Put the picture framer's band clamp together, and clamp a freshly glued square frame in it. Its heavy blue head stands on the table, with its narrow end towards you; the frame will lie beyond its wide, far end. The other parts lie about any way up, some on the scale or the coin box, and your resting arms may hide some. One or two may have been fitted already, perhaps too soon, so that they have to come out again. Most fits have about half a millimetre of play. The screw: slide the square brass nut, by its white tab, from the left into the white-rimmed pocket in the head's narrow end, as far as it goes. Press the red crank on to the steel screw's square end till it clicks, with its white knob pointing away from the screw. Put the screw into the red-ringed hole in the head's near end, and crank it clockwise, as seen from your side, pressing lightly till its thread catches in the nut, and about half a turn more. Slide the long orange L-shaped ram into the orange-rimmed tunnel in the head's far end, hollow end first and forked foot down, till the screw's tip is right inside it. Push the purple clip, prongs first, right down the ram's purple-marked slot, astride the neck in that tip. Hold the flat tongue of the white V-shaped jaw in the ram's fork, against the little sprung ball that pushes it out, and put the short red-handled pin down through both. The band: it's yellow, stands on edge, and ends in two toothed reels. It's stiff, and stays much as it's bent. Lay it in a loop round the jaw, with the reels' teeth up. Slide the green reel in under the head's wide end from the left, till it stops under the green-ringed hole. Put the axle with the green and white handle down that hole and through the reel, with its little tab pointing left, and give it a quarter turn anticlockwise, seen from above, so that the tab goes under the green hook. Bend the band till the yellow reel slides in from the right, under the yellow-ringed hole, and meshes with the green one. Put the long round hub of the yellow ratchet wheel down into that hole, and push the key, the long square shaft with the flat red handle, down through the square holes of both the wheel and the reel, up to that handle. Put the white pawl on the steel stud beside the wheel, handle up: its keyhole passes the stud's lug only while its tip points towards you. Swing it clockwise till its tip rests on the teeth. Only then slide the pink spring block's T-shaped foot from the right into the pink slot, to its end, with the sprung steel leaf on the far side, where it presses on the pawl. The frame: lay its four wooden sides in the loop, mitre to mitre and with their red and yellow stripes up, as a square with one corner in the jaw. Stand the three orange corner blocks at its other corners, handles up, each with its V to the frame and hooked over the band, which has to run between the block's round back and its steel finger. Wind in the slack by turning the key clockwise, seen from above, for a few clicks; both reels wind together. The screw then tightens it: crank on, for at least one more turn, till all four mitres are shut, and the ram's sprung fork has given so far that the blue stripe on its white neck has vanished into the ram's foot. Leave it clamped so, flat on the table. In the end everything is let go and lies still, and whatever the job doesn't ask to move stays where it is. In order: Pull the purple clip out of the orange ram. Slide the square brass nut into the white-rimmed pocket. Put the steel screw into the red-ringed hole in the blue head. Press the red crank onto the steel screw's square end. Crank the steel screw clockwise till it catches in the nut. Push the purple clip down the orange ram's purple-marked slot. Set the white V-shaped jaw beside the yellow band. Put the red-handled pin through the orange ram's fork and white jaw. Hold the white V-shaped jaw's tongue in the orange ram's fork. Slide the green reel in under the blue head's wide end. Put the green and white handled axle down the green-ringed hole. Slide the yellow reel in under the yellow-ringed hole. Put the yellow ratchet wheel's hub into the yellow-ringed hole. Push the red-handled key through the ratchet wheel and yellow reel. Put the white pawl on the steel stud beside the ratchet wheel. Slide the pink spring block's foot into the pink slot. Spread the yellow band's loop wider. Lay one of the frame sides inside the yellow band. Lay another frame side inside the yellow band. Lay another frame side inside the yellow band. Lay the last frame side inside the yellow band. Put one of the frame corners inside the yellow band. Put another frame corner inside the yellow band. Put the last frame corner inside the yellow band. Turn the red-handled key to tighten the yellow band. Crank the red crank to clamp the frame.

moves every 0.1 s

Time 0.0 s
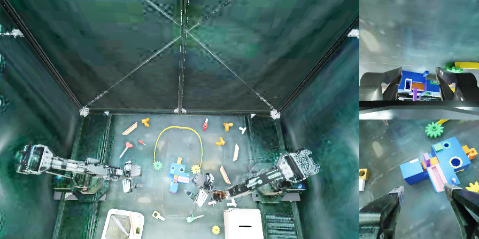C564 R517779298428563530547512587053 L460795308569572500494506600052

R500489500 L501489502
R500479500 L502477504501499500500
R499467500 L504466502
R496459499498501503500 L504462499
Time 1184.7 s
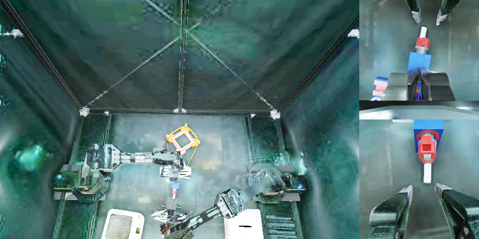C564 R497803281507571570599501489029 L501793304499596474400499500000

R505504505501502498500 L503470501
R505504505501502498500 L504465502
R505504505501502497500 L504472501
R505504505501502497500 L504481502
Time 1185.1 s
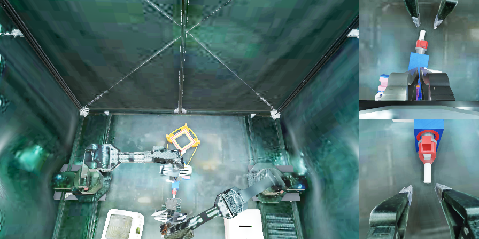C564 R497803281507571570599501489029 L501787304499596474400499500000

R505504505501502498500 L504486501
R504504505501502498500 L504488501
R504504505501502498500 L504488502
R505504505501502498500 L504488502
R505504505501502498500 L504488502
R505504505501502498500 L504488502
R505504505501502497500 L504488502
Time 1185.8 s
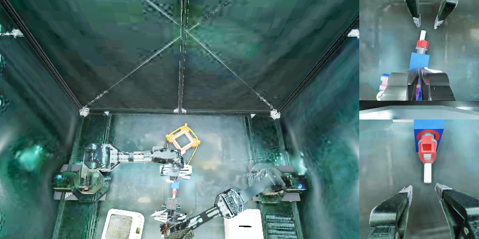C564 R497803281507571570599502489029 L501786304500597474400500500000

R505504505501502497500 L503490501
R505504505501502498500 L502494501
R504504505501502498500 L501497501
R504504505501502498500 L500498501
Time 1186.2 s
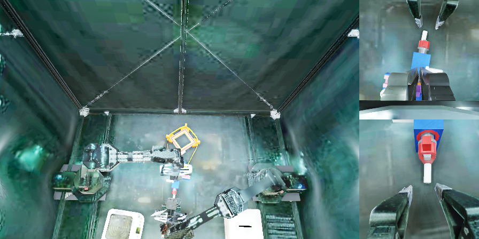C564 R497803281507571570599501489029 L502784304501597474400501500000

R505504505501502498500
R505504505501502498500
R505504505501502498500
R505504505501502497500 L497486499500502499500
R505504505501502497500 L494475499500504499500
R505504505501502498500 L487466498501510497500
R504504505501502498500 L481464498503515496500
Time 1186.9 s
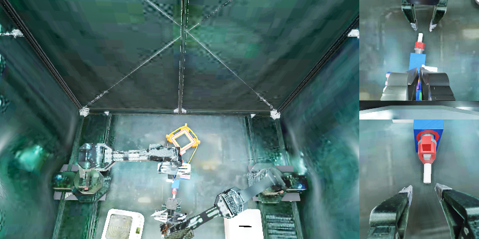C564 R497803281507571570599501489029 L499775304502597475400503507000

R504504505501502498500 L484475498502512497500
R505504505501502498500 L480479497502513498500
R505504505501502498500 L474479497503516497500
R505504505501502498500 L479484497502513498500
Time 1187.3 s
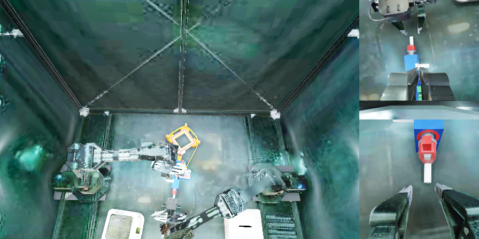C564 R497803281507571570599502489029 L493765304503597478403509524000

R505504505501502497500 L477485497503514498500
R505504505501502497500 L472484498503517498500
R505504505501502498500 L478489498502513499500
R504493503501502498500 L476489499503513499500
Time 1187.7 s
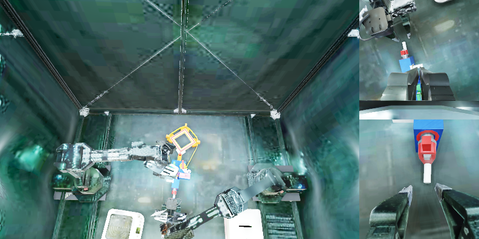C564 R497803281507571570599501489029 L485758303504598480409512540000

R504481500501502498500 L472488499504516499500
R501469505498500495500 L466484498504520498500
R498460509496498493500 L464484499504520498500
R495457521492496490507 L464487500504520498500
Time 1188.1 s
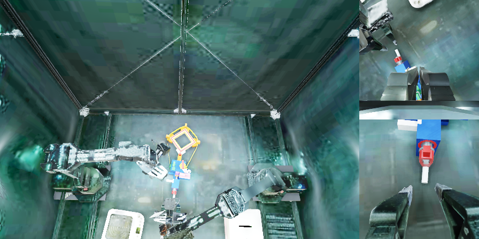C564 R497795280508572569600493495031 L474751303504599484421513560000

R495460532490495488507 L464489500504520498500
R496471531493498492500 L476496500503513500500
R497474534492497492500 L476497501503513500500
R499475533490493489500 L471497501504517500500
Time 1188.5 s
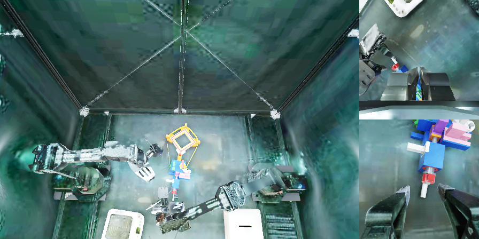C564 R495786288512577562598480507036 L464746303506599487435514575000

R499473537487491488505 L465495501505520500500
R500475543487491489505 L463496502505521500500
R502477545487491490500 L463498503505520500500
R504479544487490490500 L464499503505520500500
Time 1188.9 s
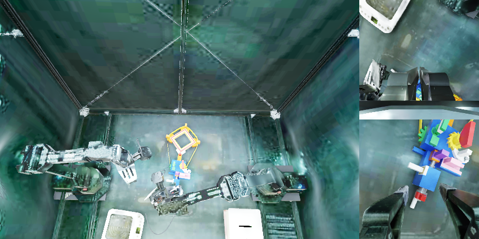C564 R494779299513584552591469527040 L451741304508599491456511589000

R506482541486489490500 L464501503505520501500
R507483541486488491500 L464502504505521501500
R509485542486487493505 L465504505505521501500
R509486542486487494505 L465506505505520502500
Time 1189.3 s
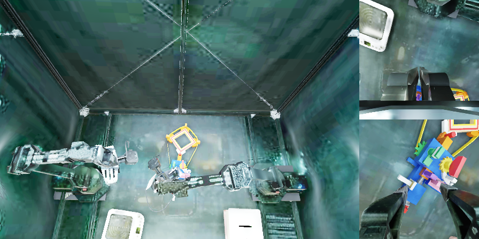C564 R494774310513590542581466547042 L439739305509599495478507597000

R510487541486487495505 L466508505506520502500
R512488540487487496500 L466509505506520502500
R514489540487486497500 L472509505505518503500
R515490539487485498500 L477509505504515503500
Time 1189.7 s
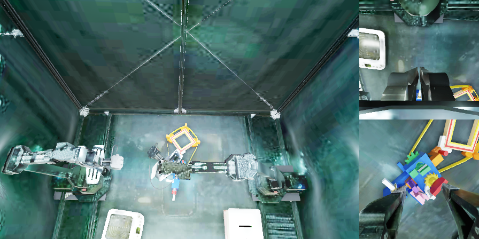C564 R497770323510595529565472571047 L425739308512599499504500600000

R516492539487485500500 L488509503503509504500
R516493539487485501500 L497508501502504505500
R517495538488485502505 L502508499501502505500
R519496537488485503505 L503508499500501505500
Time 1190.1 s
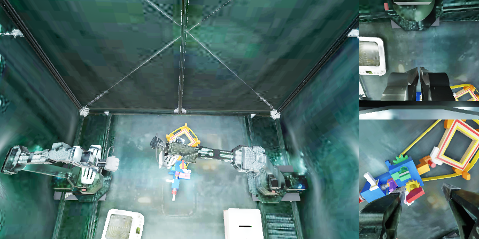C564 R500768333504598519548481586049 L422740308512599501508498600000

R520498536489485505500 L504507499500501505500
R521500536490484506500 L504507500500501505500
R523502535491485508500 L504507500500501505500
R523504533492485508500 L505507500500500504500
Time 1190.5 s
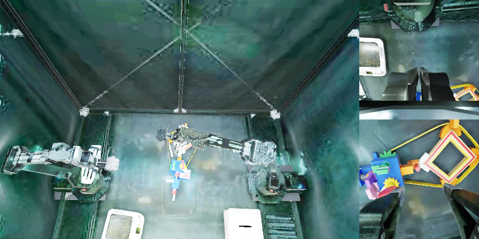C564 R506768346492599508523494597051 L422740308512599501509498600000

R517503523494492506500 L505507500500500504500
R517506520496494506500 L504507500500500505500
R516508516496494506500 L505507500500500505500
R516508518497494505500 L505507500500500505500
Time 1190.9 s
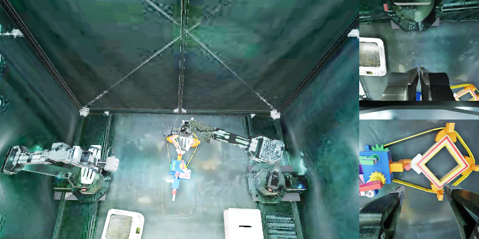C564 R510769352484599504510498599051 L421740308512599501509498600000

R516507518497496504500 L505507500500500505500
R514506514497498504500 L505507500500500505500
R512506510497499503500 L505507500500500505500
R511506509498499503500 L503506500500500504500
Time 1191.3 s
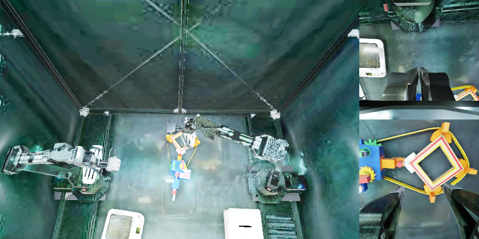C564 R513771356479598503504498600051 L422741308509600501509498600000

R511506509498499502500 L502504500
R511506510498500502500 L501502500
R511506509498500502500
R509505508498501502500
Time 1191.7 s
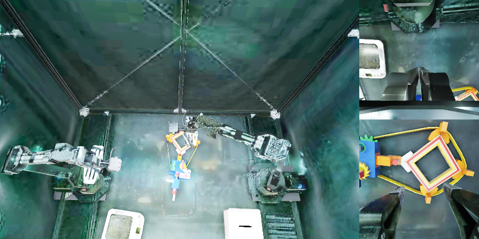C564 R514772358476597503500497600051 L422741308509600501509499600000

R508504506497502501500
R506503504497503500500
R506503503497503500500
R506503503497503499500
R506503503497503499500
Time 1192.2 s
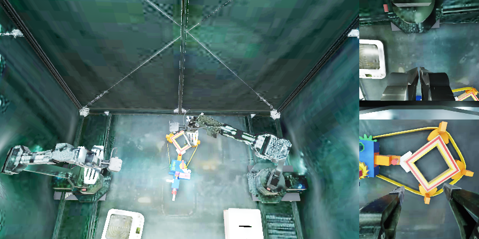C564 R515772358475597502499497600051 L423742308508600501509499600000

R506503503497503499500
R505503503498503500500
R505503504498503500500
R505503503498503500500
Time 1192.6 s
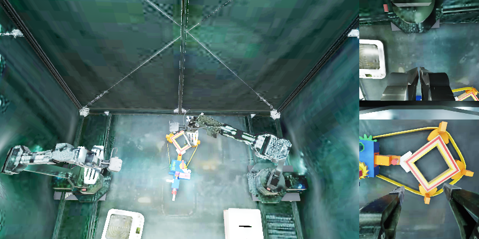C564 R515772358475597502499497600051 L423742308508600501509499600000

R506503503497503499500
R506503503497503499500
R506503503497503499500
R505503503498503500500
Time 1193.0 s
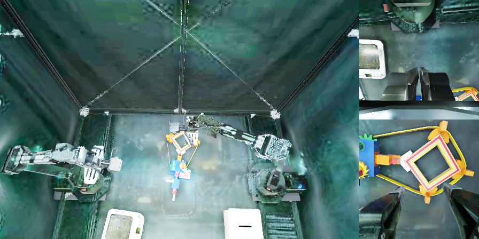C564 R515772358476597502499498600051 L423742308508600501509499600000

R505503503498503500500
R505502503498503500500
R505502503498502500500
R505502503498502500500
R505502503498502499500
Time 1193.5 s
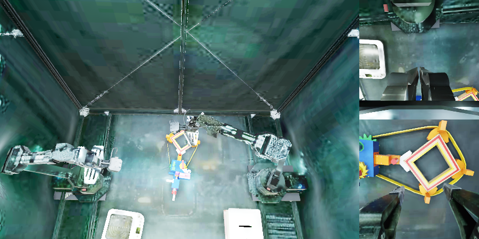C564 R515772359475597502500498600051 L423742308508600501509499600000

R505502502498502499500
R504502502
R503502502
R503502502
R515494500 L500500500500500500540
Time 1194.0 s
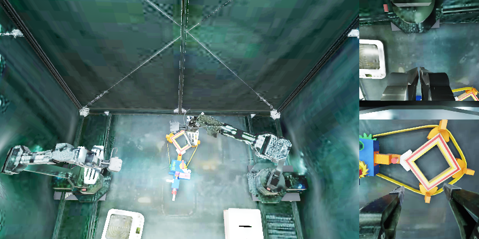C564 R516772358476597501500498600051 L423742308508600501509499600000

R527487497 L500500500500500500540
R537482495 L500500500500500500539
R540482493 L500500500500500500520
R536486493498502500500 L500500500500500500507
